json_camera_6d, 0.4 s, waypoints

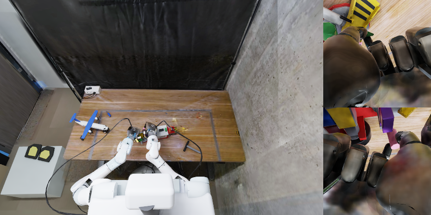R -148 179 1429, -47 28 84, -44 75 -49, 15, tips -25 -149 236, -24 -172 237, -7 -144 142, 13 -146 138, 32 -150 128. L -192 235 1404, 1 46 89, -9 -88 46, 0, tips -23 168 221, -32 181 230, -12 152 144, 5 158 133, 24 162 123. Camera 1373, 2 -55 -83
{"right": {"position": [-0.148, 0.179, 1.429], "rotation": [0.766, 0.599, 0.232, -0.438, 0.751, -0.493], "gripper": 0.015, "thumb": [-0.025, -0.149, 0.236], "index": [-0.024, -0.172, 0.237], "middle": [-0.007, -0.144, 0.142], "ring": [0.013, -0.146, 0.138], "little": [0.032, -0.150, 0.128]}, "left": {"position": [-0.192, 0.235, 1.404], "rotation": [-0.996, 0.087, -0.034, -0.093, -0.881, 0.463], "gripper": 0.000, "thumb": [-0.023, 0.168, 0.221], "index": [-0.032, 0.181, 0.230], "middle": [-0.012, 0.152, 0.144], "ring": [0.005, 0.158, 0.133], "little": [0.024, 0.162, 0.123]}}

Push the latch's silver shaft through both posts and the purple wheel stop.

{"right": {"position": [-0.150, 0.180, 1.429], "rotation": [0.767, 0.598, 0.233, -0.433, 0.750, -0.500], "gripper": 0.000, "thumb": [-0.025, -0.149, 0.236], "index": [-0.024, -0.172, 0.237], "middle": [-0.007, -0.144, 0.142], "ring": [0.013, -0.146, 0.138], "little": [0.032, -0.150, 0.128]}, "left": {"position": [-0.189, 0.252, 1.396], "rotation": [-0.996, 0.082, -0.034, -0.088, -0.876, 0.473], "gripper": 0.000, "thumb": [-0.023, 0.168, 0.221], "index": [-0.032, 0.180, 0.230], "middle": [-0.012, 0.152, 0.144], "ring": [0.005, 0.158, 0.133], "little": [0.024, 0.162, 0.123]}}
